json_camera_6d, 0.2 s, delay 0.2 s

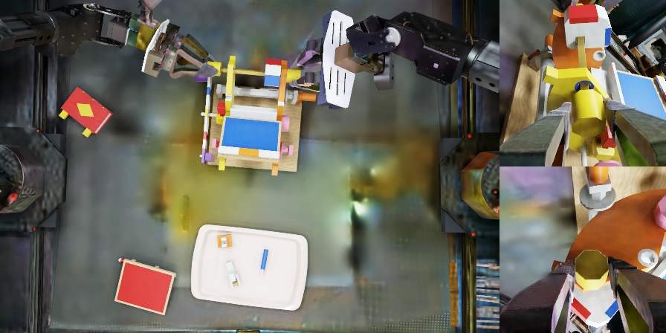R 81 -159 733, -51 9 86, -10 98 -16, 22. L -66 -174 738, 94 31 13, -8 60 -80, 21. Camera 846, -1 -4 -100
{"right": {"position": [0.081, -0.159, 0.733], "rotation": [0.855, 0.167, 0.491, -0.099, 0.982, -0.161], "gripper": 0.022}, "left": {"position": [-0.066, -0.174, 0.738], "rotation": [0.322, -0.743, -0.587, -0.083, 0.596, -0.799], "gripper": 0.021}}

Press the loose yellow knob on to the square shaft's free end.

{"right": {"position": [0.081, -0.159, 0.732], "rotation": [0.855, 0.166, 0.491, -0.099, 0.982, -0.160], "gripper": 0.000}, "left": {"position": [-0.063, -0.173, 0.740], "rotation": [0.321, -0.750, -0.579, -0.082, 0.587, -0.805], "gripper": 0.000}}
